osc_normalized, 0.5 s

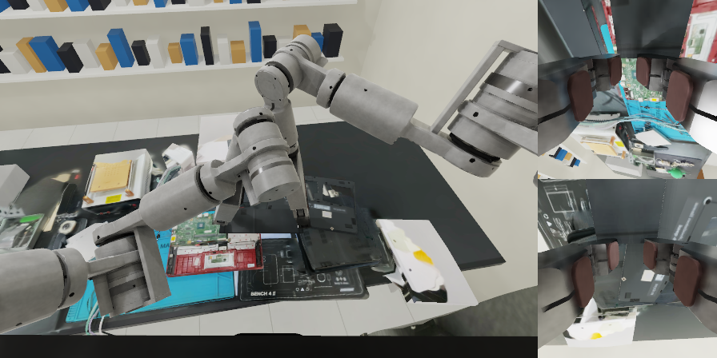R 469 -109 115, -1 -24 -97, 100 -3 0, 43. L 485 152 121, 24 29 -93, -97 11 -22, 29. Base. Camera 62 1 786, 64 0 -77, 0 -100 0

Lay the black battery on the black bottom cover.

[0.000, 0.000, 0.000, 0.000, 0.000, 0.000, 0.15, 0.000, 0.000, 0.000, 0.000, 0.000, 0.000, 0.44, 0.087, -0.131, -0.028]
